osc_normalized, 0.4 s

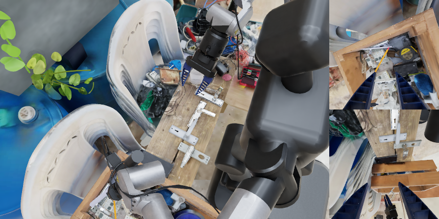R 283 -84 278, 16 59 -79, -96 27 0, 61. L 390 363 246, 32 9 -95, -49 -84 -24, 38. Camera 196 433 1295, 14 -36 -92, -94 -35 0

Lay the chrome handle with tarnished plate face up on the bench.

[0.018, 0.033, 0.022, 0.030, -0.013, -0.005, -0.21, -0.018, -0.011, 0.073, 0.000, 0.000, 0.000, 1.00]
